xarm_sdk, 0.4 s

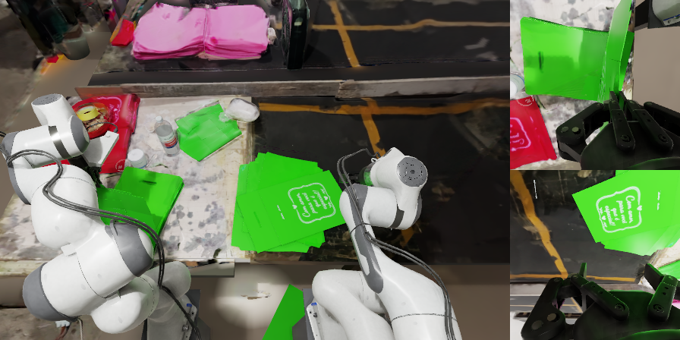R 349 -363 391, 49 -1 -87, 2 100 0, 88. L 352 541 361, -14 1 -99, -99 9 15, 9. Camera -176 6 1214, 57 -2 -82, -1 -100 1
right.set_servo_cartesian([349.1, -362.8, 391.2, -179.7, 29.6, 179.2])
right.set_gripper_position(850)
left.set_servo_cartesian([351.8, 541.0, 360.9, 171.7, -0.2, -95.1])
left.set_gripper_position(86)

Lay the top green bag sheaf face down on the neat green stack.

left.set_servo_cartesian([401.4, 533.8, 324.5, 174.9, 0.2, -88.9])
left.set_gripper_position(0)
